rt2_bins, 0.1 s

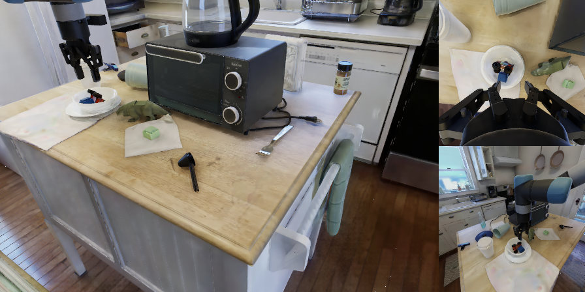R 518 219 129, 0 -1 -100, 7 -100 1, 57. Camera 10 -547 411, 71 44 -55, 51 -86 -4

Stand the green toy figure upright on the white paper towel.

0 128 128 128 128 128 127 80
